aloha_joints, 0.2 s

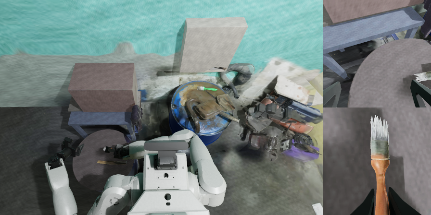R joints -55 0 103 92 -69 -49 -36, 335 348 32, 32 47 -82, 95 -19 26, 18. L joints -42 32 51 -111 23 30 55, 344 592 193, 77 -29 -57, -35 -94 0, 89. Camera -80 38 1438, 50 -3 -87, -2 -100 2
[-0.730, 0.564, 0.882, -1.937, 0.393, 0.519, 0.958, 0.99, -0.954, 0.005, 1.803, 1.598, -1.202, -0.851, -0.620, 0.20]

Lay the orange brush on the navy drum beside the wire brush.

[-0.730, 0.564, 0.882, -1.937, 0.393, 0.519, 0.958, 0.99, -0.949, 0.033, 1.821, 1.554, -1.180, -0.835, -0.602, 0.50]
